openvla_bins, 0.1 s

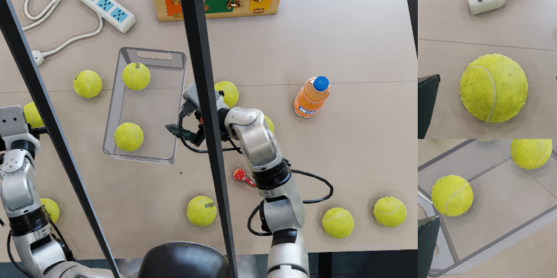R -55 -55 832, -76 -20 62, 54 -72 43, 82. L -391 -50 894, -19 -67 72, 98 -17 10, 82. Camera 932, 0 -26 -97

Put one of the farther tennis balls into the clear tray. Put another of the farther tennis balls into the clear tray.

139 128 130 130 130 129 255 128 128 128 128 128 128 255
